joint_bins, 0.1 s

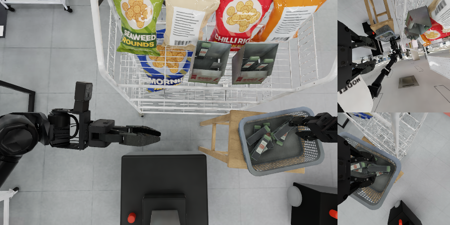R joints -27 -78 59 -82 -151 27 -48, 305 -509 -37, -1 0 -100, -80 -61 1, 36. L joints -17 49 -33 -99 93 58 -43, 293 23 194, -10 -100 1, -27 4 96, 42. Camera 300 6 697, 11 -3 -99, -2 -100 3

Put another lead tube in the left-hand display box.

128 128 128 128 128 128 128 95 128 128 128 128 128 128 128 118
